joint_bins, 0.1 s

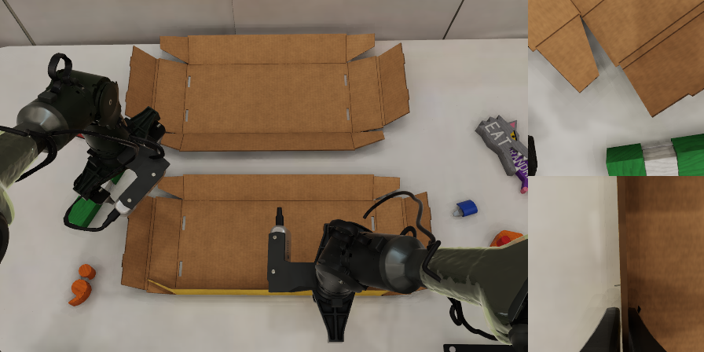R joints 56 101 -42 -5 33 -30, 157 -88 34, 1 2 -100, 100 -1 1, 3. L joints -15 110 -70 0 56 112, 333 218 84, 1 0 -100, -81 58 -1, 100. Camera -9 -11 857, 40 2 -92, 0 -100 -2

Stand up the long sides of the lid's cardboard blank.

128 128 128 128 128 128 0 128 131 131 128 122 128 255
